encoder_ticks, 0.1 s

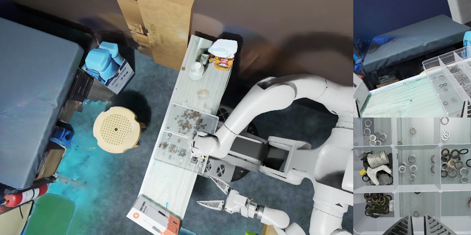R joints 22 4 -118 -77 71 -60 39, 461 76 59, 0 0 -100, 100 4 0, 14. L joints 167 42 -23 -165 -24 20 31, 360 269 158, 93 2 -37, -11 -95 -30, 119. Camera 556 99 1278, 4 -9 -99, -94 -34 0
2299,2089,709,1169,2854,1360,2497,14,3951,2523,1788,169,1774,2281,2406,119

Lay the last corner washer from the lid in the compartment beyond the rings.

2340,2053,707,1153,2840,1387,2538,15,3951,2523,1788,169,1774,2281,2406,119
